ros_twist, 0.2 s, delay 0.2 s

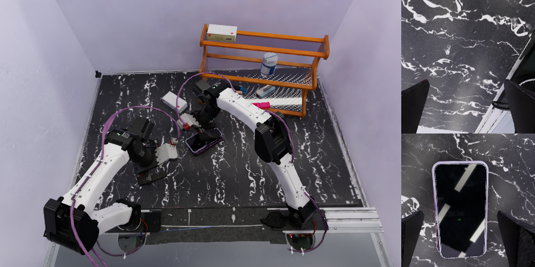R 326 46 76, -29 48 -82, 84 54 2, 91. L 160 239 109, 5 -24 -97, -97 -26 1, 91. Camera -173 17 940, 51 3 -86, -1 -100 -4

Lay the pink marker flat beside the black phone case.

right_twist: {linear: {x: 0.152, y: -0.199, z: -0.002}, angular: {x: -0.12, y: -0.78, z: -0.56}}
right_gripper: {position: 0.052}
left_twist: {linear: {x: 0.000, y: 0.000, z: 0.000}, angular: {x: 0.00, y: 0.00, z: 0.00}}
left_gripper: {position: 0.091}
